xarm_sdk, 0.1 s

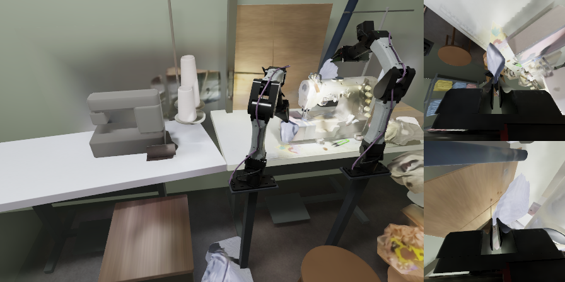R 444 -264 397, 79 6 -62, -62 9 -78, 9. L 210 66 196, 5 -27 -96, 79 -58 21, 9. Camera -737 562 767, 82 -12 -57, -15 -99 -1
right.set_servo_cartesian([443.6, -264.3, 397.3, -128.2, 6.2, -90.6])
right.set_gripper_position(86)
left.set_servo_cartesian([209.6, 65.6, 196.2, 167.8, 10.7, 51.4])
left.set_gripper_position(88)

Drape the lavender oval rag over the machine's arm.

right.set_servo_cartesian([437.4, -262.7, 409.9, -126.4, 5.9, -90.0])
right.set_gripper_position(0)
left.set_servo_cartesian([220.1, 17.8, 203.7, 166.2, 13.4, 58.8])
left.set_gripper_position(0)
